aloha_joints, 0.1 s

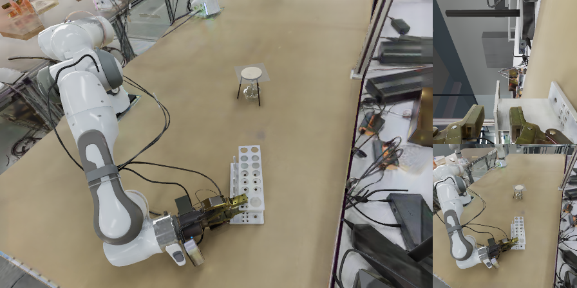R joints -41 73 -3 -59 96 92 -41, 746 -298 95, 72 69 0, -1 1 -100, 32. Camera 884 -595 724, -35 56 -75, 90 41 -12
[-0.707, 1.277, -0.055, -1.027, 1.671, 1.604, -0.716, 0.51]

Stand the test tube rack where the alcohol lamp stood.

[-0.709, 1.275, -0.054, -1.033, 1.676, 1.608, -0.720, 0.00]
